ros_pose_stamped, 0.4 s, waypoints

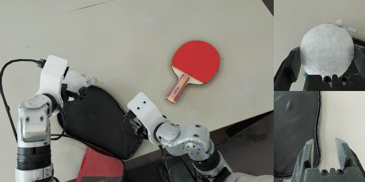R 282 -18 62, 68 29 -67, 43 -90 4, 36. L 416 129 107, 59 -43 -68, -60 -80 0, 78. Camera 93 50 701, 38 -13 -92, -33 -94 0
right_pose: {position: {x: 0.2817, y: -0.0182, z: 0.0618}, orientation: {x: -0.890, y: -0.207, z: -0.399, w: 0.071}}
right_gripper: {position: 0.0361}
left_pose: {position: {x: 0.4159, y: 0.1291, z: 0.1065}, orientation: {x: 0.870, y: -0.288, z: 0.380, w: 0.124}}
left_gripper: {position: 0.0780}

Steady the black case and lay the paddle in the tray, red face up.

right_pose: {position: {x: 0.3005, y: -0.0712, z: 0.0756}, orientation: {x: -0.909, y: -0.027, z: -0.415, w: 0.011}}
right_gripper: {position: 0.0572}
left_pose: {position: {x: 0.4086, y: 0.1123, z: 0.1031}, orientation: {x: 0.866, y: -0.309, z: 0.370, w: 0.134}}
left_gripper: {position: 0.0500}
